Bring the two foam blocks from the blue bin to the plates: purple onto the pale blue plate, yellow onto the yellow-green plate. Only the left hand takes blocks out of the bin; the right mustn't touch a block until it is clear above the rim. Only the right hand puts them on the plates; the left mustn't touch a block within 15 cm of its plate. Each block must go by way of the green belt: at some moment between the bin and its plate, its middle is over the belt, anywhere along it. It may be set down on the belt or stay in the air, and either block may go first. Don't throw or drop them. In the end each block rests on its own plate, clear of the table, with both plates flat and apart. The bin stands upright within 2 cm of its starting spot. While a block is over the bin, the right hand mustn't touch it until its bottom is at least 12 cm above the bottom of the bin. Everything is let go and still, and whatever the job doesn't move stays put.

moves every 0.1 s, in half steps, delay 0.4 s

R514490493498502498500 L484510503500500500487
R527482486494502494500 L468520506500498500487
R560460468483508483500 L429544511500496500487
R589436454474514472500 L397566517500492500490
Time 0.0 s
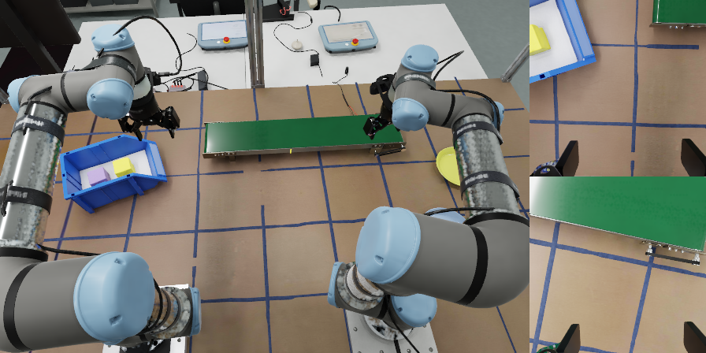C559 R591708411507599509596490527088 L420682390500600498600500509088

R616416438462520461500 L362586521500488500500
R635404427455524451500 L340600525502484500500
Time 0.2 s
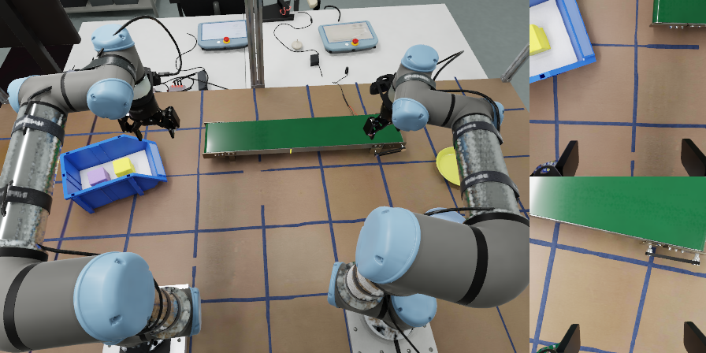C559 R593708410508599508596490526088 L418683390500600498600500509083

R633406429455524453500 L326610527502482500500
R627410432459522455500 L318616528502480500500
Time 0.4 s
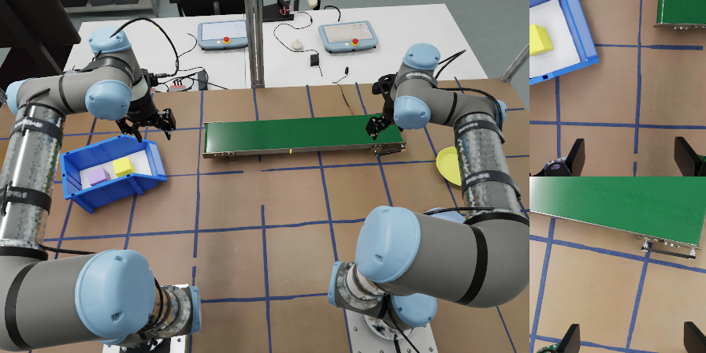C559 R596706408511599505596488526088 L415686391500600498600500510074

R602426447468516466500 L314618528502478500500
R581440457478512476500 L312620528502478500500
